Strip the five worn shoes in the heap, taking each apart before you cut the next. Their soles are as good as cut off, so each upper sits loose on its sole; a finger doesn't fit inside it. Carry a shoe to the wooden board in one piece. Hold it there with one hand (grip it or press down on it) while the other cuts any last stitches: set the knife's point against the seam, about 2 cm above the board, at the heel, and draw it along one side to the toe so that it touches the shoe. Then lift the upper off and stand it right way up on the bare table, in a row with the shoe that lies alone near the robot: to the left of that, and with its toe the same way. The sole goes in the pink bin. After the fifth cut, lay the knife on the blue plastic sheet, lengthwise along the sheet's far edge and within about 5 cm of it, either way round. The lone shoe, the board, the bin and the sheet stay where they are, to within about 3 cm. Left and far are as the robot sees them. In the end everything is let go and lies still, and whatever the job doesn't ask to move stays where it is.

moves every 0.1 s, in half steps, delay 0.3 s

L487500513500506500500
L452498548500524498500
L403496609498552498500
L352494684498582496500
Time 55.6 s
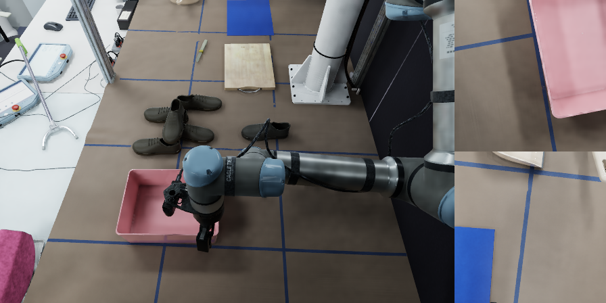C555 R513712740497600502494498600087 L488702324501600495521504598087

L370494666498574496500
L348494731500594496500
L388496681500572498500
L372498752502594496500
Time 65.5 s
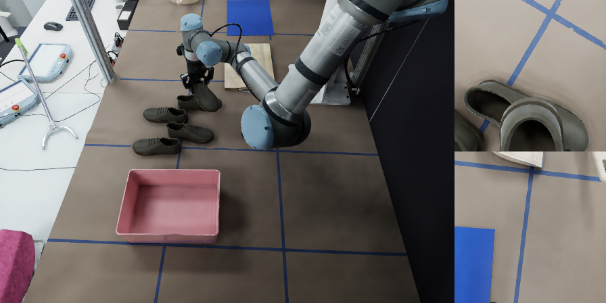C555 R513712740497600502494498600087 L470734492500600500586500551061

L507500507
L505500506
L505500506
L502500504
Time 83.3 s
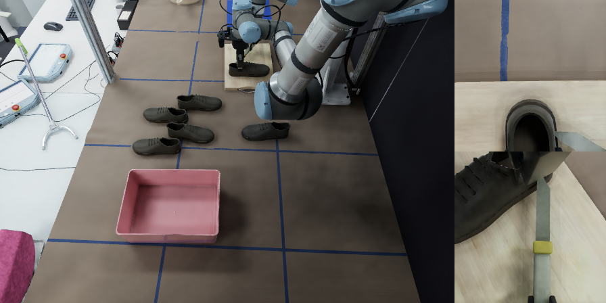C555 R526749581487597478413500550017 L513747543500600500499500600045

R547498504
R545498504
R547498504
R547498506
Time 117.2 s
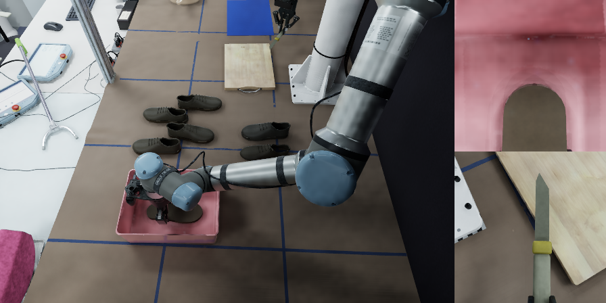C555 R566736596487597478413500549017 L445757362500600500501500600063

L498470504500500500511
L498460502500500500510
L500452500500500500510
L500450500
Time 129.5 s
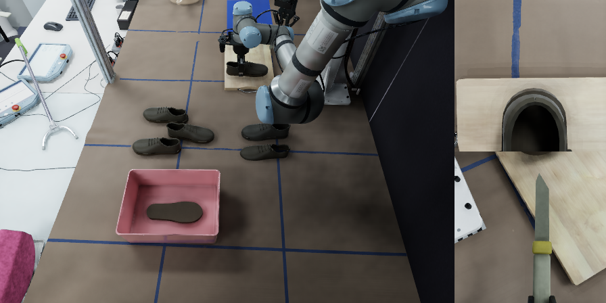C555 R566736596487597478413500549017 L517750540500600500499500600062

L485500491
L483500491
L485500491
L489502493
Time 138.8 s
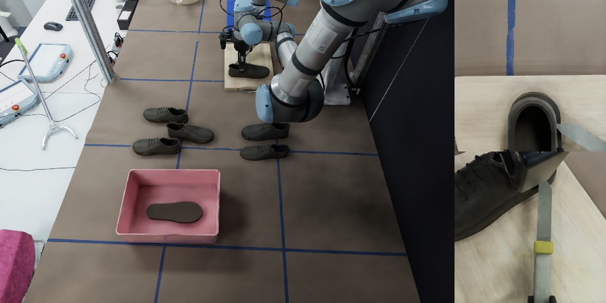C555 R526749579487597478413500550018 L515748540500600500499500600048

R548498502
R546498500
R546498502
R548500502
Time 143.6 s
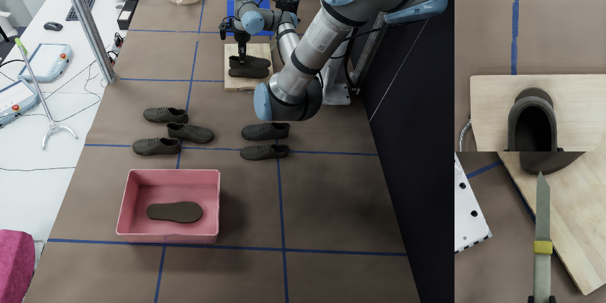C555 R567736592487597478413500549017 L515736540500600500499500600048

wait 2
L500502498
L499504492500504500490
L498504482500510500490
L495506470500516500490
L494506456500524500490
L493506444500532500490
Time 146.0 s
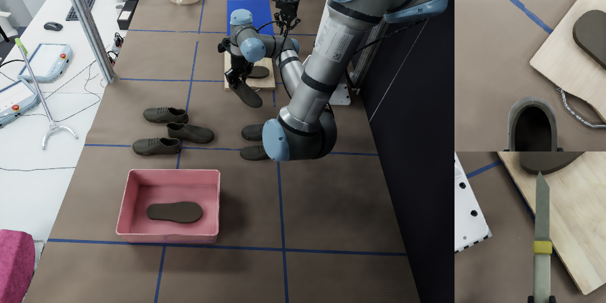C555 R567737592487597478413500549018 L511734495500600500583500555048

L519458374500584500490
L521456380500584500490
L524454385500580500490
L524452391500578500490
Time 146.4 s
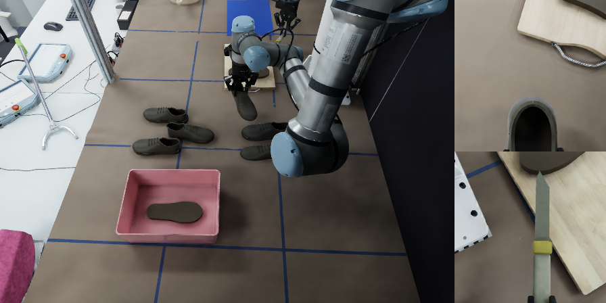C555 R567737592487597478413500549018 L513730479500600500598500522048

L525452397500574500490
L526452405500570500490
L526454413500566500490
L525456421500562500490
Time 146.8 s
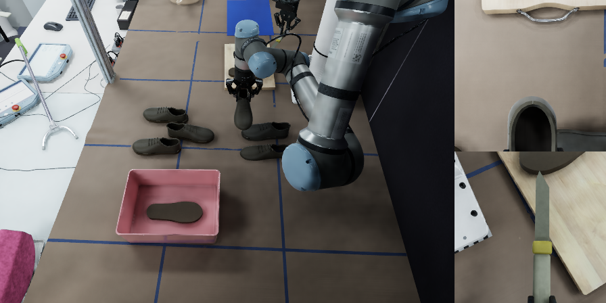C555 R567737592487597478413500549017 L515725465500600500599500489048

L526458429500556500490
L523462438500550500490
L521466446500544500490
L518470454500536500490
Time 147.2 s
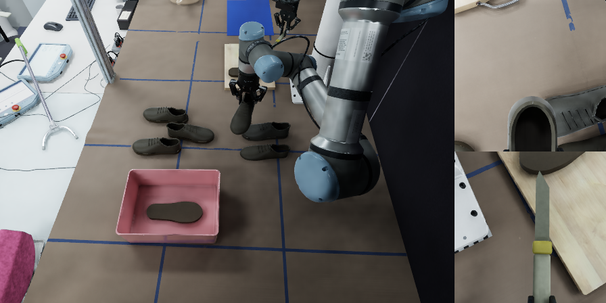C555 R567737592487597478413500549017 L518719455500600500593500462048

L515476465500528500490
L512482475500520498490
L509488483500512498490
L505492490500508500490
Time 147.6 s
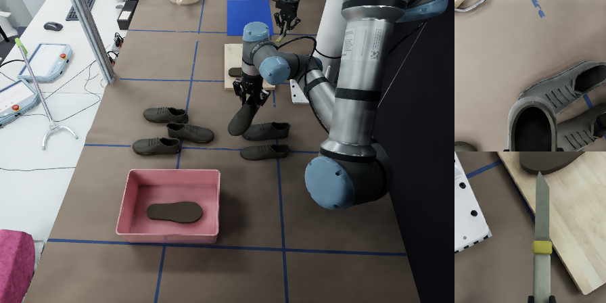C555 R567737592487597478413500549017 L520715449500600500585500447048

L503496494
L502498496
hold
hold
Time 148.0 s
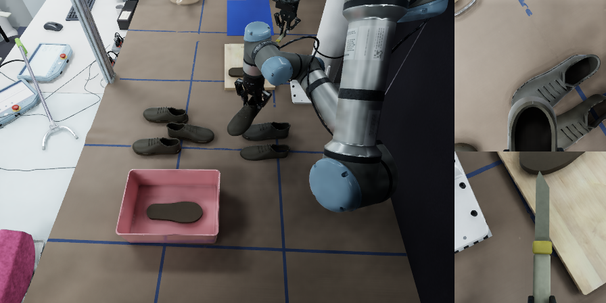C555 R567737592487597478413500549017 L521714448500600500582500442048

hold
L503508494500504500490
L513526483500516498490
L527554461500532498490
L542584434498552498490
L558608404498572500490
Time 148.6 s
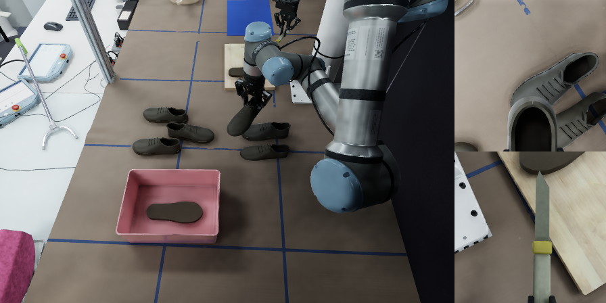C555 R567737592487597478413500549017 L521714447500600500581500441048

L575622379498588500490
L587624356498598500490
L596616339500602500490
L597600333500602498490
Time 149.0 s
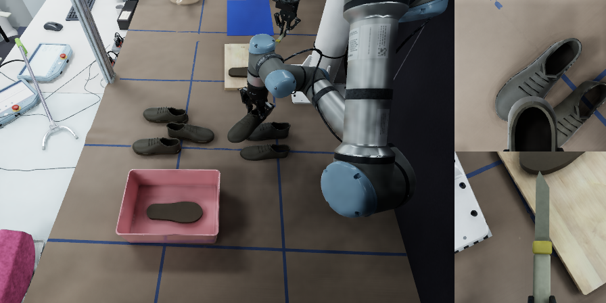C555 R567737592487597478413500549017 L527724439500600500565500424048

L594580337500594498490
L581558356500580498490
L562540388500562500490
L541524424500540500490
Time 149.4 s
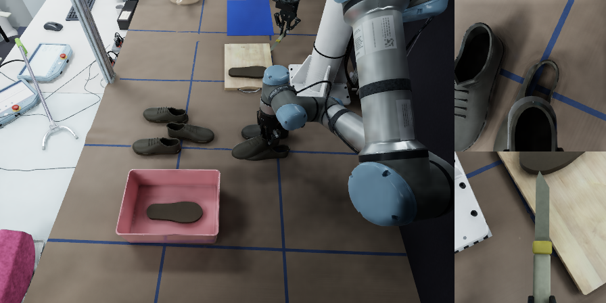C555 R567737592487597478413500549017 L538738420500600500528500404047

L524514454500524500490
L512508475500512500490
L507506487
L503504492
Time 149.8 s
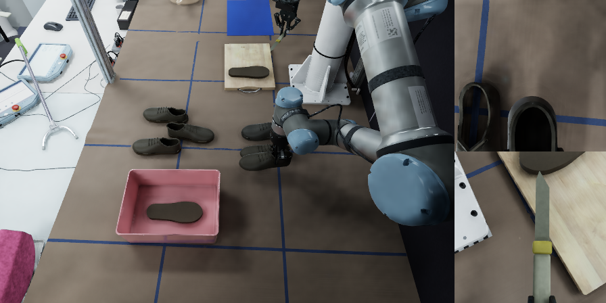C555 R567737592487597478413500549017 L545742408500600500503500400047

L501504494
L502504496
hold
hold
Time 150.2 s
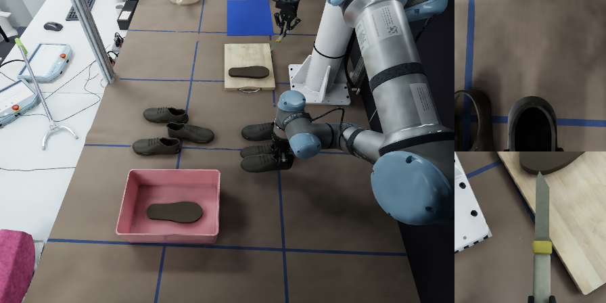C555 R567737592487597478413500549017 L546742406500600500501500400047

hold
hold
hold
L498510502
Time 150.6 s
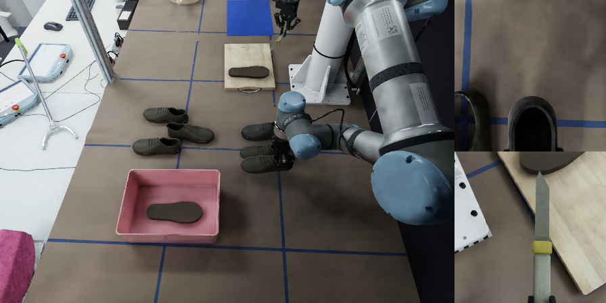C555 R567737592487597478413500549017 L546743406500600500501500400047

L498522502
L498534502
L498538504
L500544504
L500546504
L500548502
L500546502
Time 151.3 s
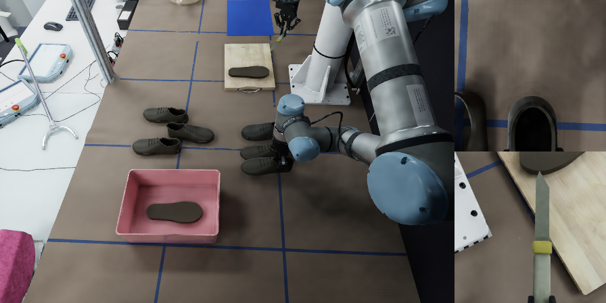C555 R567737592487597478413500549017 L546747406500600500501500400047

L498536502
L498530504
L498524504
L498520504
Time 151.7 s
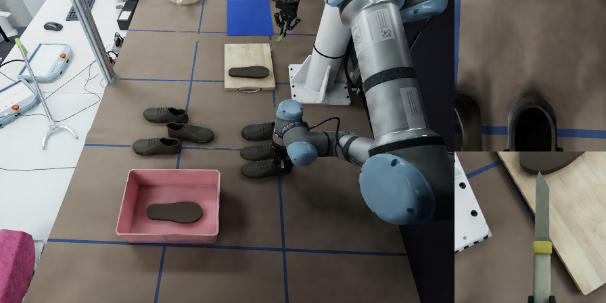C555 R567737592487597478413500549017 L546752406500600500501500400047

L500516504
L500510502
L500506502
L500504502500500500514
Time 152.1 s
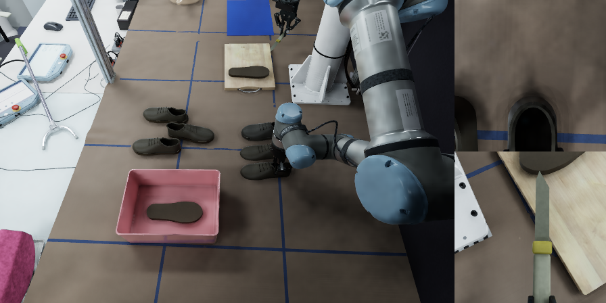C555 R567737592487597478413500549017 L546755406500600500501500400047

L498502502500500500513
L498498504500500500513
L498492502500500500513
L498480502500500500513
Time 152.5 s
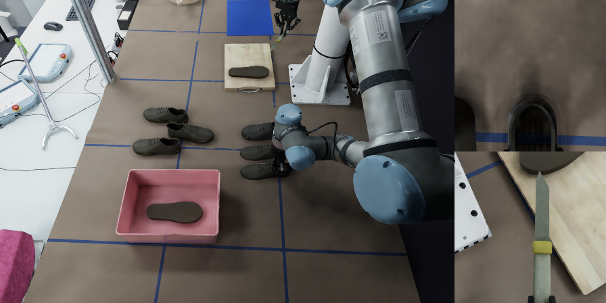C555 R567737592487597478413500549017 L546756406500600500501500400047

L500468502
L500458502
L500452498
L500450498
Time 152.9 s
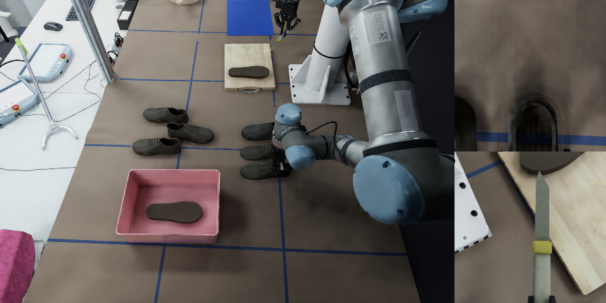C555 R567737592487597478413500549017 L546755406500600500501500400060

L500456498
L500464498500500500522
L500470500500500500522
L500480500500500500522
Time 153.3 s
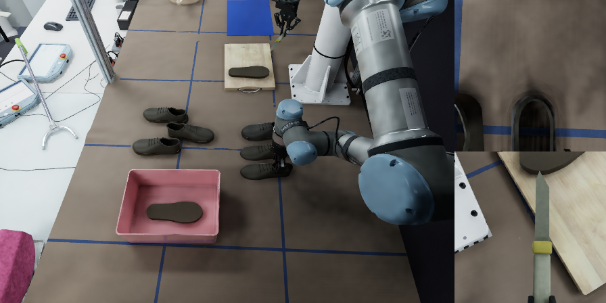C555 R567737592487597478413500549017 L546750406500600500501500400060

L500486500500500500522
L500490498500500500512
L500494498
L500496498
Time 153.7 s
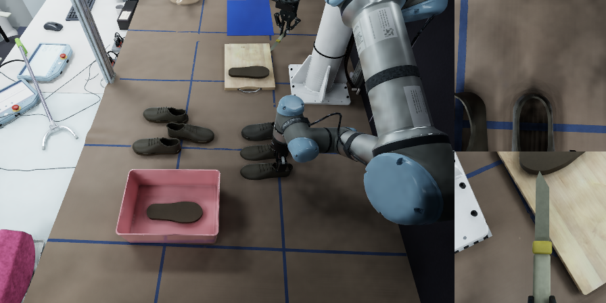C555 R567737592487597478413500549017 L546747406500600500501500400083

hold
hold
hold
hold
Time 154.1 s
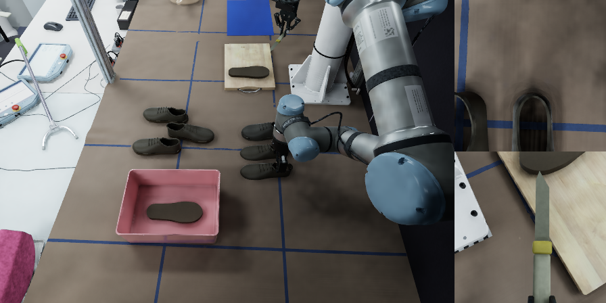C555 R567737592487597478413500549017 L546746406500600500501500400082

L499500506500498500500
L496498520500490500500
L490494541500480500500
L482486570500466500500
L474478595502450500500
L470468617502438500500
L466458636502426500500
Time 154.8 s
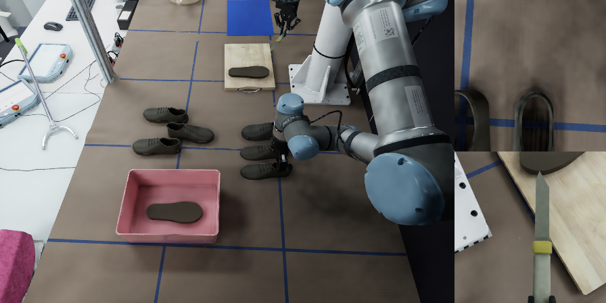C555 R567736592487597478413500549017 L545746408500600499506499400082

L465446648500416500500
L464432654500410500500
L466420656500406500500
L467410652500404500500
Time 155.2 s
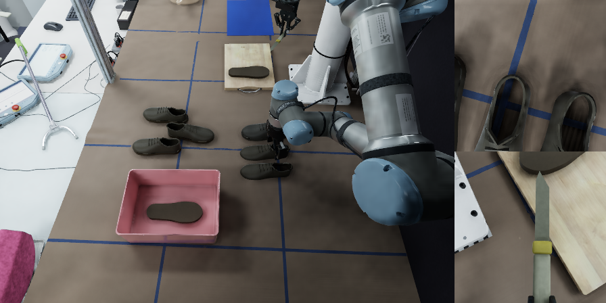C555 R567736592487597478413500549017 L541742422500600500533500405082

L473402643500404500500
L476398631500406500500
L480400616500412500500
L485404600500420502500
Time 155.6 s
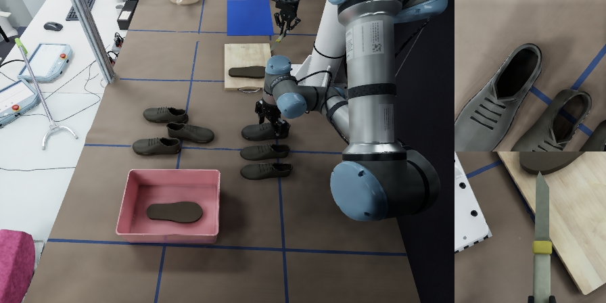C555 R567736592487597478413500549017 L537732441501600499566499425082

L489414583500430502500
L492428565500444502500
L494446547502458500500
L497464530502474500500
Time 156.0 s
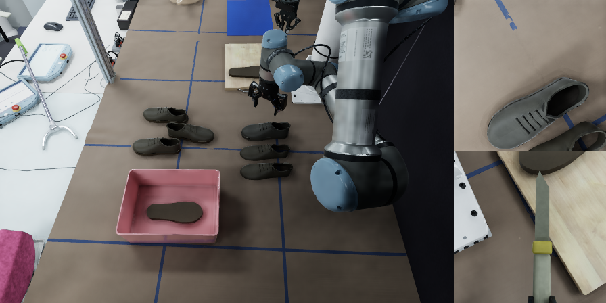C555 R567736592487597478413500549017 L535721454501600499588499453082

L498478518502484500500
L499488512500492500500
L501494508
L501498506
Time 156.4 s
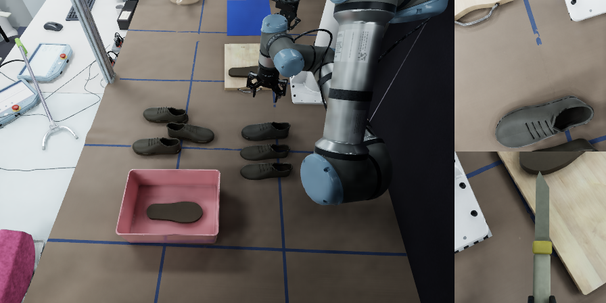C555 R567736592487597478413500549017 L534715459500600500595499468082

L500498504
hold
L498502504
L497506508500494500500
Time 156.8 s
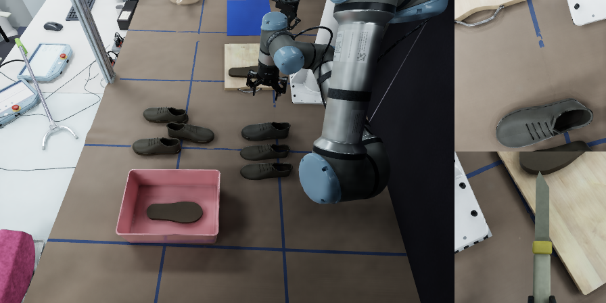C555 R567736592487597478413500549017 L534714460500600499595499470082

L493514515500488500500
L490524523500480500500
L485536533500472500500
L480544546500462500500
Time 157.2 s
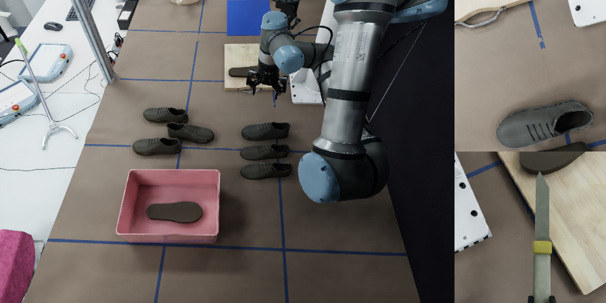C555 R567736592487597478413500549017 L534714461500600500596500471082

L475552558500454500500
L472558569500446500500
L471564579500440500500
L468568589500434500500
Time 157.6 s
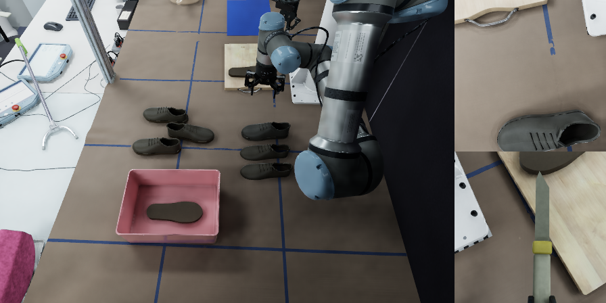C555 R567736592487597478413500549017 L532718465500600500599500484082

L467570599500428500500
L465572608500424500500
L466572615500420500500
L467570621500416500500
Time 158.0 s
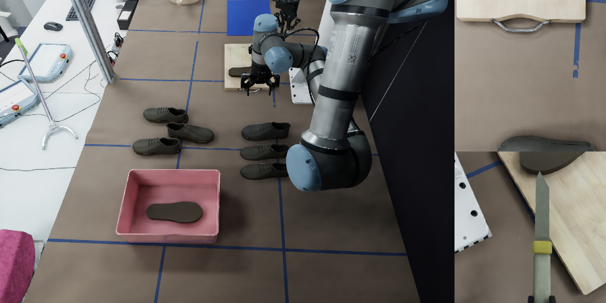C555 R567736592487597478413500549017 L529725475500600500600500510082

L469568627500414500500
L470564631500412500500
L472560635500412500500
L474554635500412500500
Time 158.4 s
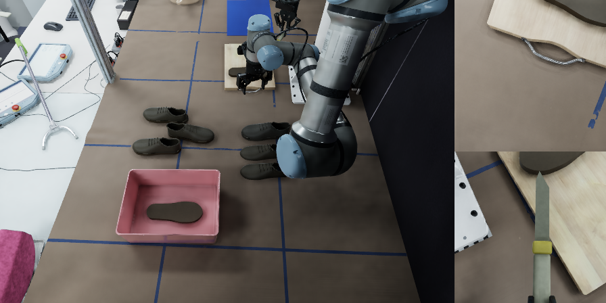C555 R567736592487597478413500549017 L525733489500600500591500542082

L476550635500412500500
L480544634500414500500
L482538630500416500500
L483534626500420500500
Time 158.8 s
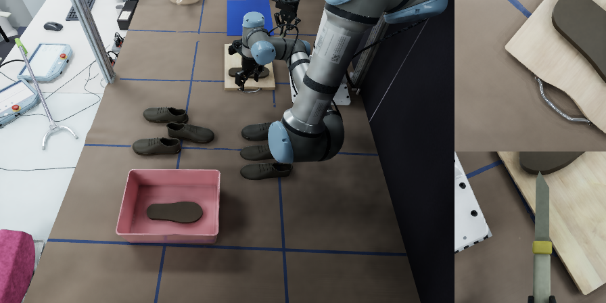C555 R567736592487597478413500549017 L521740505500600500569500572082

L487528622500424500500
L488524614500430500500
L491520605500436500500
L492516593500442500500
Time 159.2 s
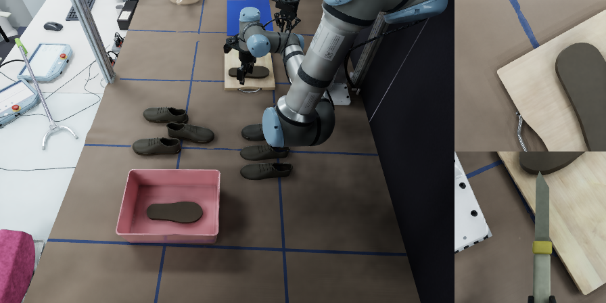C555 R567736592487597478413500549017 L519744521500600500540500592082

L495512581500450500500
L496510569500458500500
L497508554500466500500
L497506538500476500500
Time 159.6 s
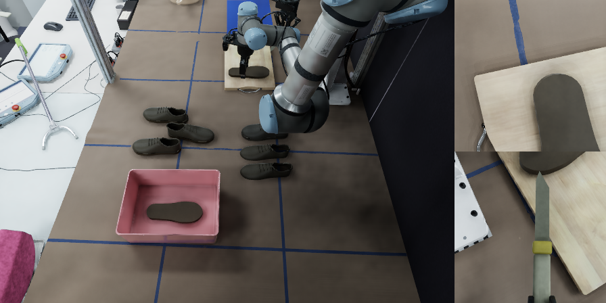C555 R567736592487597478413500549017 L518746533500600500515500599082

L498504524500484498500
L499504514500492498500
L501504506
L500504502
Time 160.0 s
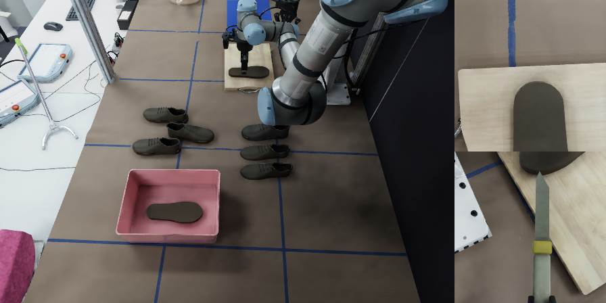C555 R567736592487597478413500549017 L518747540500600500501500600082

hold
hold
hold
hold
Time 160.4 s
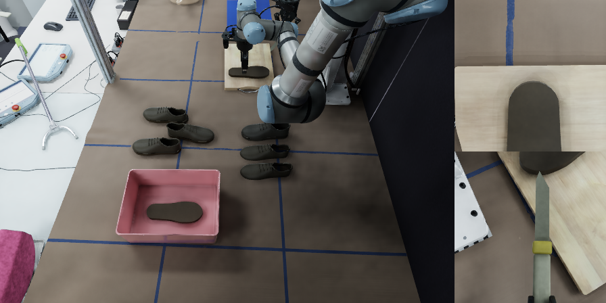C555 R567736592487597478413500549017 L518747541500600500500500600082

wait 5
L500512500
L500524502
L500534502
L500540502
L502538504
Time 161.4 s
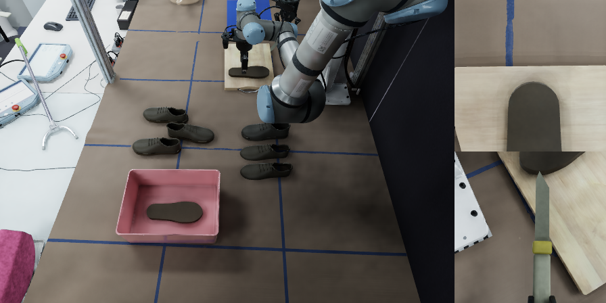C555 R567736592487597478413500549017 L517748541501600500500500600082

L502534504
L502526504
L504520504
L504514504
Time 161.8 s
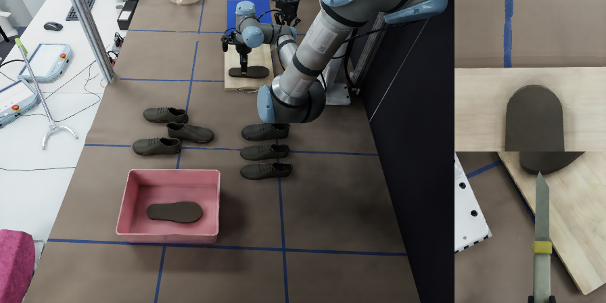C555 R567736592487597478413500549017 L517752541500600500500500600082

L504508504
L504506504500500500460
L504502504500500500460
L504502504500500500460
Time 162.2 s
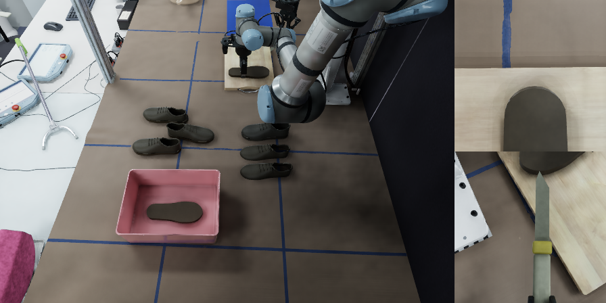C555 R567736592487597478413500549017 L517754541500600500500500600082

L504500504
L502500502500500500460
L502500500500500500460
L502488500500500500460
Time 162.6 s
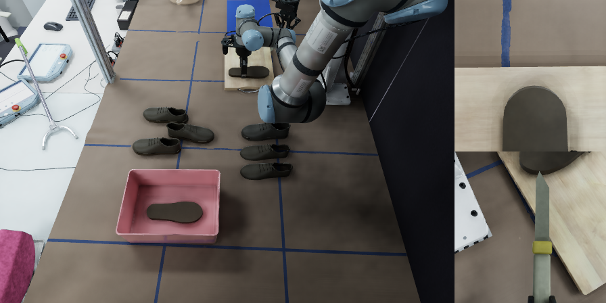C555 R567736592487597478413500549017 L517755541500600500500500600064

L502476500500500500460
L502464500
L500454500
L498450500
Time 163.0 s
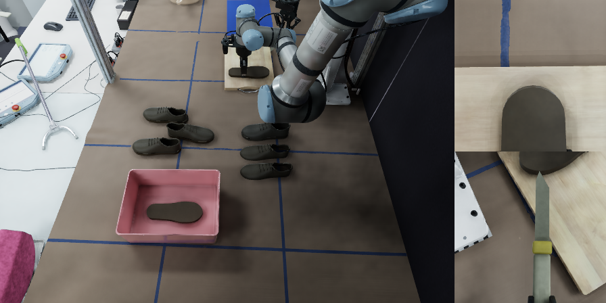C555 R567736592487597478413500549017 L517754541500600500500500600063

L496448500
L496458500
L496470500
L496480498
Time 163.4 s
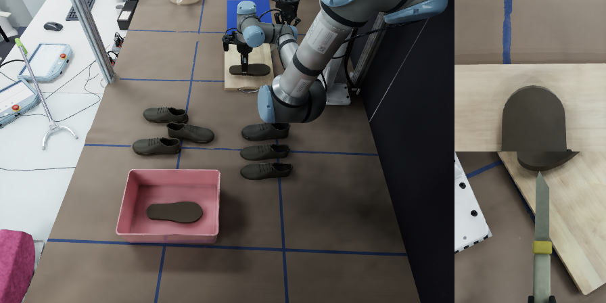C555 R567736592487597478413500549017 L518750541500600499500501600062

L496488498
L496492498
L496494498
L498498500
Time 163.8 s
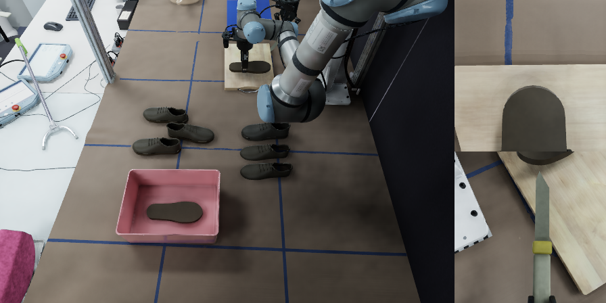C555 R567736592487597478413500549017 L518747541500600500500500600062

L498500500
hold
hold
hold
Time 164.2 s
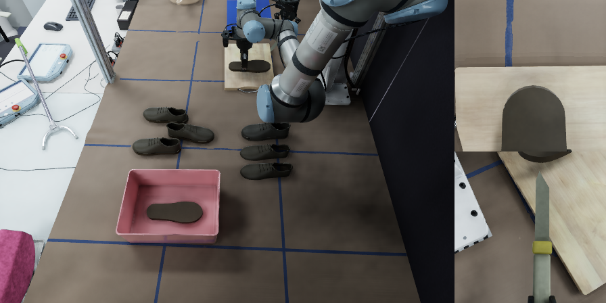C555 R567736592487597478413500549017 L517746541500600500500500600062

L482502482
L435500430496502500490
L366492347492504501490
L297476247488504501490
L321476275490504501490
L368480325492502501490
L347460269492502499490
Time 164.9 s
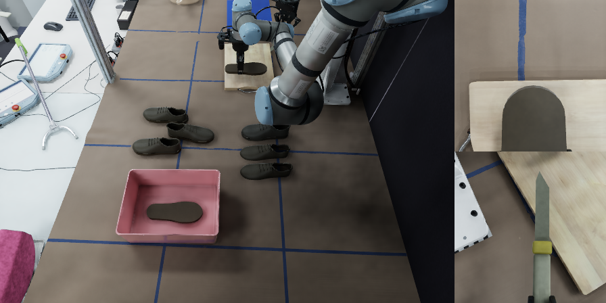C555 R567736592487597478413500549017 L507745530500600498501502600062

L385466320
L342436219494502499490
L377444272
L410456323
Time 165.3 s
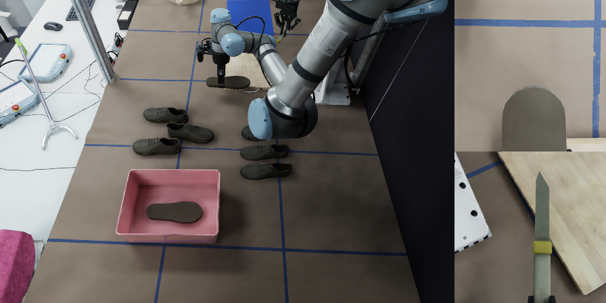C555 R567736592487597478413500549017 L488742504500600494502506600062

L395428252
L422440304
L406402211502498498490
L431420269
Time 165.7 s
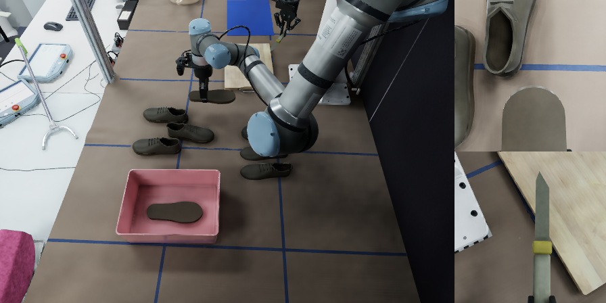C555 R567736592487597478413500549017 L473736478500600493503507600062

L433390207506498497490
L458414275
L468392236508498499490
L482418303506498499490
